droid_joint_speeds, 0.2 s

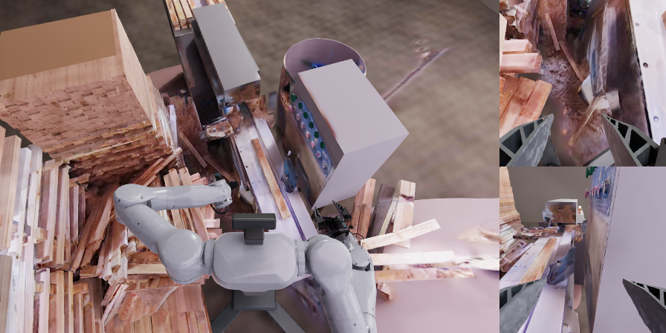R joints -160 -73 122 -129 31 -10 27, 258 -298 159, 94 25 -24, 27 -96 3, 78. L joints 17 -38 17 -123 -129 -17 68, 383 138 59, 50 4 -87, 32 -94 14, 49. Camera -124 1 1206, 48 2 -88, 1 -100 -2

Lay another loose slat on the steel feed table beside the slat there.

[0.00, 0.00, 0.00, 0.00, 0.00, 0.00, 0.00, 0.00, 0.23, 0.96, 0.33, -0.10, 0.42, 0.19, -0.93, 0.38]
